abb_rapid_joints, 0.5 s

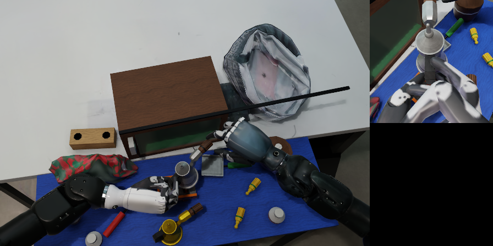R joints -41 -42 44 -7 -23 -1 -4, 476 -69 183, -6 89 -45, 51 41 75, 36, tips -75 85 152, -81 139 161, -83 101 130, -110 121 131, -97 103 84. L joints -58 46 -73 3 111 7 54, 403 35 142, 50 -58 -65, -78 -63 -3, 12, tips 65 102 153, 68 139 157, 74 111 130, 101 133 132, 88 112 84. Camera 140 38 957, 46 -5 -89, -11 -99 0
T_ROB_R: MoveAbsJ [-40.7,-42.2,43.6,-7.0,-22.6,-0.9,-3.7], vmax, fine, tool0;
T_ROB_R: g_MoveTo 35.6;
T_ROB_R: Set_thumb [-74.7,84.5,152.2];
T_ROB_R: Set_index [-80.9,139.4,161.4];
T_ROB_R: Set_middle [-82.8,101.3,129.7];
T_ROB_R: Set_ring [-110.3,120.9,130.8];
T_ROB_R: Set_little [-96.5,103.3,84.4];
T_ROB_L: MoveAbsJ [-57.8,46.0,-73.4,3.3,111.1,7.5,54.0], vmax, fine, tool0;
T_ROB_L: g_MoveTo 11.6;
T_ROB_L: Set_thumb [64.8,101.9,153.0];
T_ROB_L: Set_index [68.1,138.5,157.5];
T_ROB_L: Set_middle [73.7,110.7,129.9];
T_ROB_L: Set_ring [101.3,133.0,132.4];
T_ROB_L: Set_little [88.5,111.9,83.8];

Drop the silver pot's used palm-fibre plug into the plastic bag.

T_ROB_R: MoveAbsJ [-41.1,-39.9,44.5,-6.0,-24.1,-0.2,-4.3], vmax, fine, tool0;
T_ROB_R: g_MoveTo 1.7;
T_ROB_R: Set_thumb [-74.2,90.3,150.8];
T_ROB_R: Set_index [-80.0,131.9,159.7];
T_ROB_L: MoveAbsJ [-57.8,46.0,-73.4,3.3,111.3,7.4,54.2], vmax, fine, tool0;
T_ROB_L: g_MoveTo 0.0;
T_ROB_L: Set_thumb [64.8,101.8,153.0];
